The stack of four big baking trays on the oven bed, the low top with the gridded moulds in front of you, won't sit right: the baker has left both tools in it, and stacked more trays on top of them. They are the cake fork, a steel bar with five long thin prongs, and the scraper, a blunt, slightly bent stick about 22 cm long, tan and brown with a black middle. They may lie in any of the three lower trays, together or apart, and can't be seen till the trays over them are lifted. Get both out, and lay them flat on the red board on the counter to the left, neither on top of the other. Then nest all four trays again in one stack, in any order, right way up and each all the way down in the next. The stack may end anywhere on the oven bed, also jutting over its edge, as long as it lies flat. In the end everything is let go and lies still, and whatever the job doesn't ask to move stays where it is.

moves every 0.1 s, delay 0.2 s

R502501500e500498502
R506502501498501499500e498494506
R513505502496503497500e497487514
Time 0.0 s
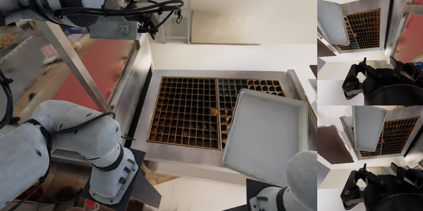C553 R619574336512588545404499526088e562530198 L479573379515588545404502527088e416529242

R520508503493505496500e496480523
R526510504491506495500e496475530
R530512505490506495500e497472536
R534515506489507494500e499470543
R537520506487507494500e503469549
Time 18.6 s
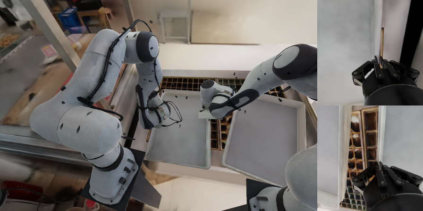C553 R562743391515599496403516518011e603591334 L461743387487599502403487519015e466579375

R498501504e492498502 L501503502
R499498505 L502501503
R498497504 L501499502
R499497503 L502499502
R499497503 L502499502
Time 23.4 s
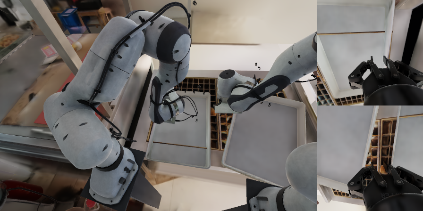C553 R582722387515599497403515518042e617568328 L483722382488599502402488519042e493557351

R529488485499502501500 L536490500
R530488485499502503500 L538490496501502500500
R526492485498502503500 L533493498501503500500
R525493486498502502500 L531494503
R516494490 L519496504501501499500
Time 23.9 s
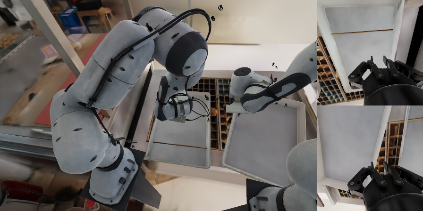C553 R595718381512599495403513521042e624563323 L499718381490599504403489522042e502554338

R516494490499501501500 L520495501
R520494488499502502500 L526495499501502500500
R529492485499502502500 L537493501501503499500
R519494489 L522496500
R515495490499501502500 L518497501501501500500
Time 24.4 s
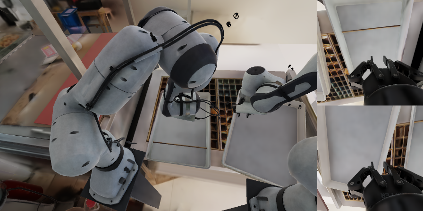C553 R606715376510599493404511525042e630559318 L513715382493600505404491525042e506553329

R518494490498502502500 L525496502501501500500
R529492485498502502500 L538493501501502499500
R519494488 L522497499
R513495490499501502500 L518498502501501500500
R518493490498502501500 L525496504501502499500
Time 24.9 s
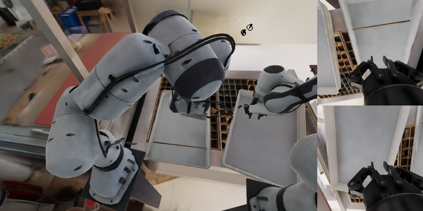C553 R618713371507599492404509528042e637556311 L528712381495600507404493528042e509554321

R529491486498502502500 L538493501502502499500
R519494489 L522497499
R514495490499501502500 L519498500501501501500
R518494490499502501500 L526496502501502499500
R528492486499502502500 L537492503501503498500
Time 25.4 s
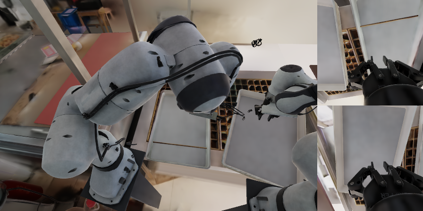C553 R628710367504599490405507530042e642554304 L540710382497600509405494531042e512556316

R518495488 L522497500
R514495490499501502500 L519498501
R517493490498502501500 L526496502501501500500
R528491487498502502500 L538492501502502499500
R518495489 L522497500
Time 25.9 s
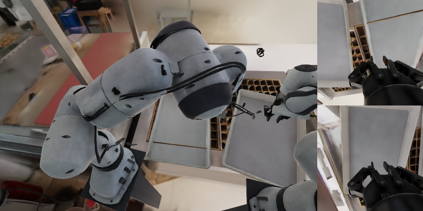C553 R638708362502599489406505534042e645552298 L554708382499600509406496534042e513558313

R515496490499501502500 L519498501502502500500
R517495490498502502500 L526496502
R528492487498502502500 L538492501501502499500
R518494490 L522497501
R514495491499501502500 L520498502501501500500
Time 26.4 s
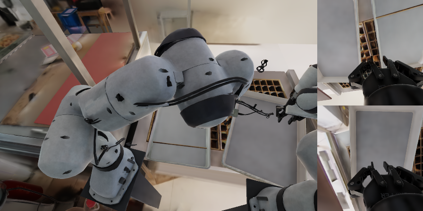C553 R650705357499599487407504537042e648551292 L570705382502599511407498537042e514561310

R517494490498502502500 L526496502502502500500
R528492486498502502500 L538493500502503499500
R518494489 L522497500
R511495493499501502500 L517499502
R510495494 L518497503501501500500
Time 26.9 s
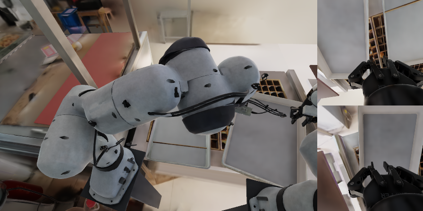C553 R662703352496599486408502540042e651550285 L584702382505599512409499540042e516566309

R516495492499501502500 L523496501
R512496492 L516498501
R508497494 L511499502501501500500
R504498497 L509499501
R504498497499501501500 L507499500
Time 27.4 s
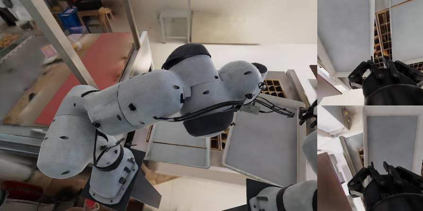C553 R669701349494599485409501542042e653550281 L593701383506599513409500542042e517571310

R504498496 L507500500
R505498496 L508499501
R504498496 L507499502
R504498497500500502500 L507500501501500500500
R502498498 L505500501
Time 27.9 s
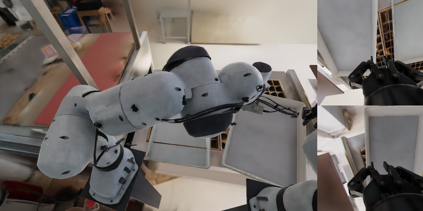C553 R672700347494599485410501543042e653550280 L597700383506599513410500543042e517572310

hold
R498499499
R498499499
hold
hold
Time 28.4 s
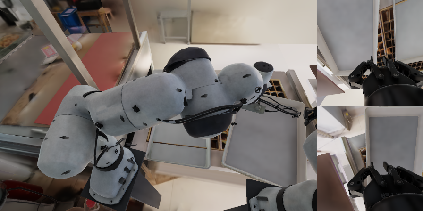C553 R673700347492599485410500543042e654550279 L598700383507599513410500543042e517574311

hold
hold
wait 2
R503507500500500498500 L497507497500500501500
R506513501501500497500 L495514494500500502500
R511525503503500494500 L493525490499500504500
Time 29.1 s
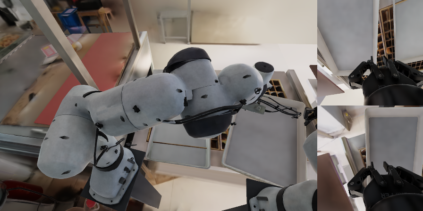C553 R673700347492598484409500543042e654551280 L598700383506599514410500543042e517575310

R514532504504500493500 L492530488499500505500
R514531504504500494500 L492528489498500504500
R514530505503500494500 L493527490498500504500
R516529504503500493500 L492528488498500504500
R515533504504499492500 L492532488498499505500
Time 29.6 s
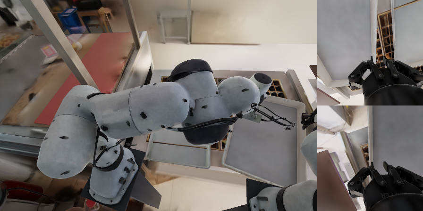C553 R678712347500599489410505543042e655558283 L594713378498599512410493543042e518582310

R509522504503499495500 L496521493
R510520503502500496500 L497518495499500502500
R510519503502500496500 L496517495499500503500
R509525503502500496500 L494524492499500503500
R505521503502500497500 L499519494
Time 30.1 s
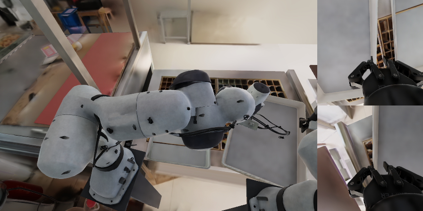C553 R683724348509599494410511542042e656567288 L590725373492599510410488542042e517591310

R506513503 L500512498499500501500
R504511502 L501509500
R502513501 L500511500
R502511501501499499500 L500509500
R502508502 L501507499e498503508
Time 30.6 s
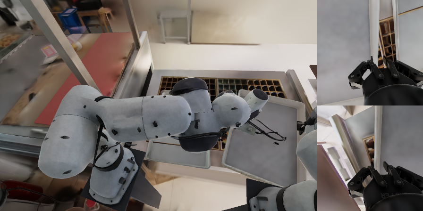C553 R685732349512599496411513543042e656574291 L588733371488599509411486543042e516599312

R501506501 L501505499e498501509
R501508501 L501506501
R501509501 L501506501
R501507501 L502505498
R501504501500500499460 L501503499500500500460
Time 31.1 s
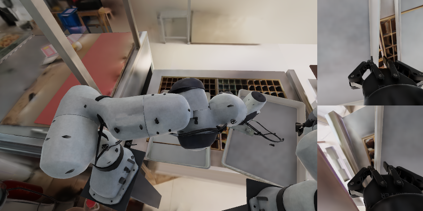C553 R686735349513599496410513542042e656578291 L588737371488599509411486542042e515601314

R501501501500500499460 L501499501500500500460
R501501501500500499460 L501499501499499500461
R501501501500500499471 L500500500499499500471
R498501501501500500481 L500500500500500500481
R496502502501500500486 L500501500500501500484
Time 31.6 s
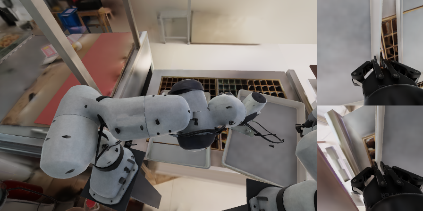C553 R687736349514599496411514542016e656579292 L588738371488599509410485542018e514603315

R497502502501500500486 L500501500500500500484
R497502502500500500486 L500500500500500500484
R497502502
R497502502
R497502502
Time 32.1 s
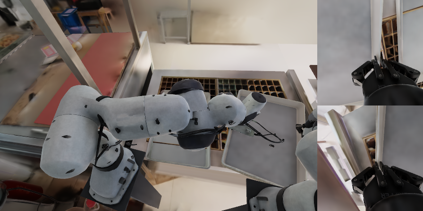C553 R687736349514599496411514543014e656578292 L588738371488599509410486542016e515602315

R497502502
R497502502
R497502502
R497502502
R497502502
R497502502
R497502502
R497502502
R497502502
R497502502
R497502502
R497502502
R497502502
R497502502
R497496502 L500495500
R497491502 L500490500
R494478502 L498477501
R494466503 L497465501
R483464506500499500490 L486462501
R473470509 L475468501500499499490
R464484512500498501490 L466482503500498499490
R465491513499497500490 L467490504
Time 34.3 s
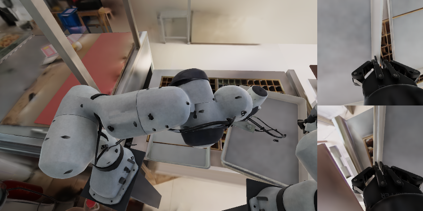C553 R682725351514599497410514542014e654568292 L584727372488599509410485541016e517589312

R467496511 L470494504499499499490
R467497511500498499490 L471495504499499499490
R467496512500498499490 L471495504499498499490
R466497513500498500490 L470495504
R478498508 L482495502
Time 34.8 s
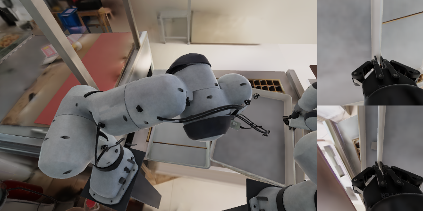C553 R664723356514599497409514539013e649563298 L565724374487599507409485538017e517577311

R479497509500498500490 L483495502500499499490
R475497510 L479496502
R464498513500498499490 L468496504500498499490
R474498510 L479496504
R479497509500498499490 L484495503
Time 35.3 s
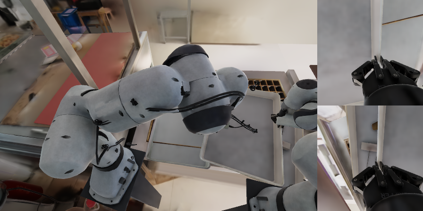C553 R650723361513599497408514536013e645563304 L551724376486599507408485535017e516571313

R476497509 L481495502500499498490
R464498513500497501490 L468496503499498499490
R475499511 L479496504
R479499510 L484496504500499498490
R475499510500499500490 L480496503500499498490
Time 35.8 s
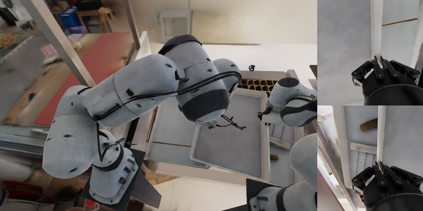C553 R636723366514599497407514533013e640562310 L536725378486599506407485533017e514567318

R463500513500498500490 L467496504500498499490
R474499510 L479496505
R480498510500498499490 L485496504
R476498510 L481496502500499498490
R463499514500497500490 L468496504500498499490
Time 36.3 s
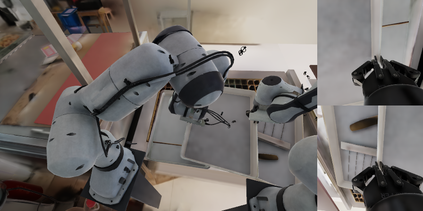C553 R623724371514599497406514531013e634563316 L523725380486599505406485531016e511564325

R474498511 L478496506
R479499510 L484496505500499499490
R476499510500499501490 L481496503
R464500514500498501490 L468496504500498499490
R474499512 L479496505
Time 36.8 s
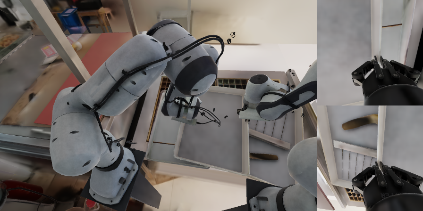C553 R610724375514599497405514528013e629565320 L510725381486599504405485528016e508562333

R479498511500499499490 L483496505500499498490
R476499510500498500490 L480496503501499499490
R464500513 L468497504500498499490
R474499511 L478497506
R478498511499499499490 L482497506500499498490
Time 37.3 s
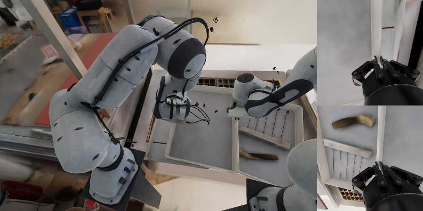C553 R596724380513599497404514525013e624567324 L495725383486599504404485525016e501560343

R476499511499498500490 L480496504501499499490
R464501513499497500490 L468498504501498500490
R474500511 L478498506
R479501511 L483500506
R477503510500499500490 L480501504501499499490
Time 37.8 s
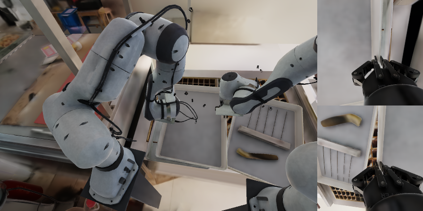C553 R581725385514599497403514522013e617571329 L480726385486599503404486522016e490560356

R465506513500498501490 L468503505500498500490
R463509515500497500490 L466508507
R471512514 L475511508500499499490
R482511510 L485511504
R488514507 L492513503
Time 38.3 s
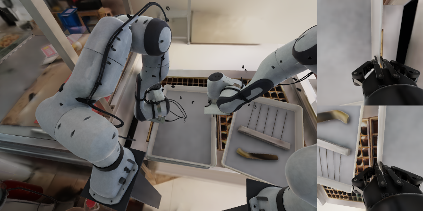C553 R566729390514599497403514519013e609577333 L466729387486599501403486519016e478563366

R493513506 L497512503
R495514505500499500490 L498514502501499500490
R496509504 L499508501
R497505504 L501505503
R499504503 L502504503
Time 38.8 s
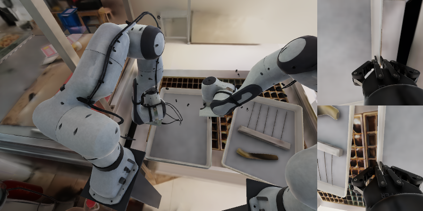C553 R562737392514599497403514518013e604585334 L461737387486599501403486518016e472571371

R499506502 L502506502
R498507502 L501506502
R498505503 L501504503
R499504503 L502504503
R499504503 L502504502
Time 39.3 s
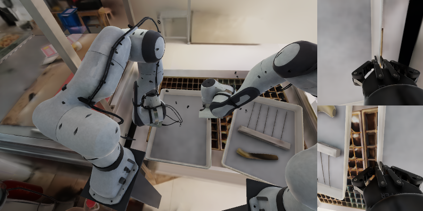C553 R561740392514599497403514518013e603589335 L461741387486599501403486518016e472575372

R499502502 L502501502
R498500502 L502499502
R498498502 L502497502
R498498502 L502497502
R498498502 L502497502
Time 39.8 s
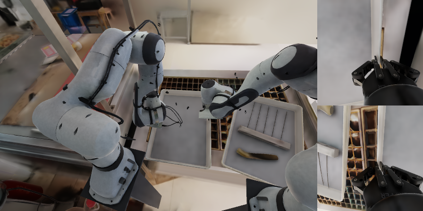C553 R561742392514599497403514518013e602591335 L461743387486599502403486518016e471577372

R498498502 L502497502
R499498501 L502497502
R499498500 L502498501
L502498500
hold
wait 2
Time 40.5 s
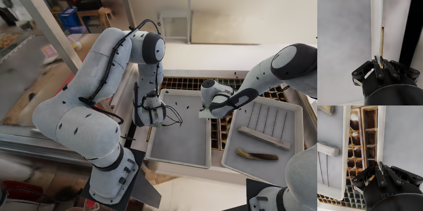C553 R561742393514599497403515518013e602590335 L461742388486599502403486518016e471577372

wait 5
R498500499500500500529 L502500500500501499527
R498500500500500500529 L502500500500501499527
R498499500500500500529 L501500500500500500526
R504501500500501499520 L495502498499499501517
R506502499500500499511 L495503498499500501508
R502502500 L499502500
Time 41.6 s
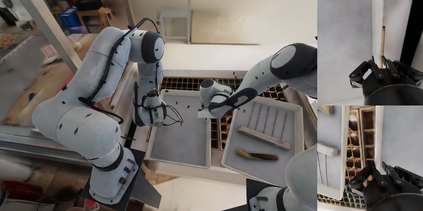C553 R560741393514599497403514518036e601590335 L462742388487599502403487518039e471576372

R500501500
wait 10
R500493500 L500493500
R500487500 L500487500
R507474497 L507474497
R515466493 L514466494
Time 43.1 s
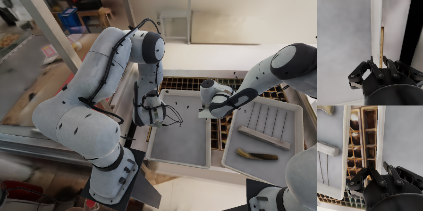C553 R561741393515599498403515517042e602589335 L461741388487599502403487518042e472575371

R528463488 L528463490
R536465485 L536465487
R535473485 L536474488
R530479487499500501500 L530479490
R526483488 L526483493
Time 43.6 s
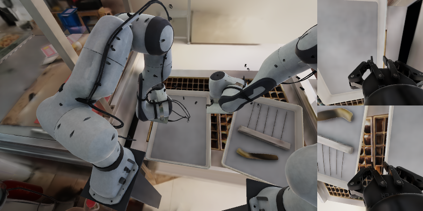C553 R573725390515599498403515518042e611574331 L474726385487599502403487519042e481560362

R526485488499501501500 L528485495500501499500
R528487486499502502500 L533488496
R528490485499502503500 L532491496501501499500
R527492486498502502500 L533493499501502499500
R527493486498502502500 L534493499501502499500
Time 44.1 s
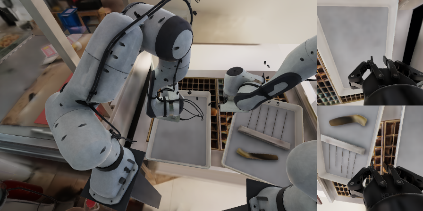C553 R588718384513599496403514520042e621564325 L490718382488599503403488520042e494552348

R526494486 L533494501501502499500
R515496490 L520497501
R516495490499501502500 L519497499501501499500
R520495489499502502500 L524497501500501499500
R529493485498503502500 L537494501501502498500
